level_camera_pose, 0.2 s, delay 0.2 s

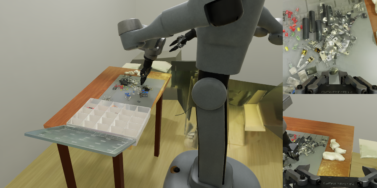R 176 458 1372, -80 59 10, 11 -1 99, 102. L 6 632 1237, -23 97 12, 47 0 88, 19. Camera 648, 0 50 87, 100 0 0
R544615593420559510511499599102 L502658559477597512547500588019

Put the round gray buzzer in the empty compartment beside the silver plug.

L501652559477597512547500588012
